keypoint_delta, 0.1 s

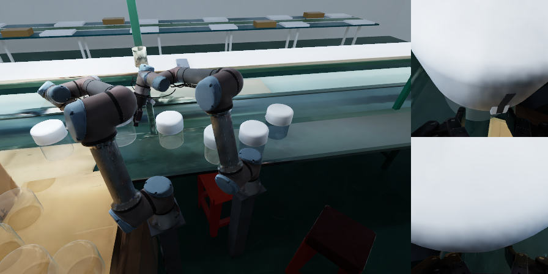R -391 721 1064, -29 91 -30, -39 17 91, 61. L -546 710 987, 55 82 13, 40 -12 -91, 60. Camera 969, 0 61 79, 100 0 0

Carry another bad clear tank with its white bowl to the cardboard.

R476510496497501504500499496 L480511494504498498500499506
